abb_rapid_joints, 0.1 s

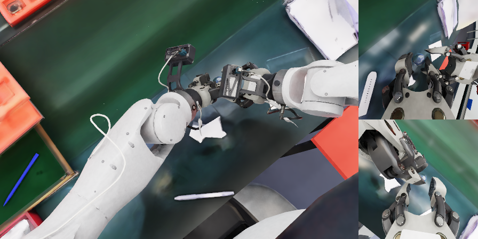R joints -67 -8 28 -122 -42 12 11, 352 -233 87, 63 41 -66, 66 -73 17, 49. L joints 21 -87 8 -69 -19 8 -22, 365 -216 86, 7 -76 -65, -54 -57 61, 28. Camera 230 6 909, 15 -12 -98, -62 -78 0
T_ROB_R: MoveAbsJ [-66.7,-8.0,27.8,-122.0,-41.7,12.1,11.0], vmax, fine, tool0;
T_ROB_R: g_MoveTo 49.1;
T_ROB_L: MoveAbsJ [21.0,-87.3,7.8,-68.9,-19.1,8.0,-21.9], vmax, fine, tool0;
T_ROB_L: g_MoveTo 28.2;

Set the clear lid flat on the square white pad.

T_ROB_R: MoveAbsJ [-66.4,-9.6,27.9,-120.8,-42.2,11.7,11.6], vmax, fine, tool0;
T_ROB_R: g_MoveTo 50.2;
T_ROB_L: g_MoveTo 0.0;
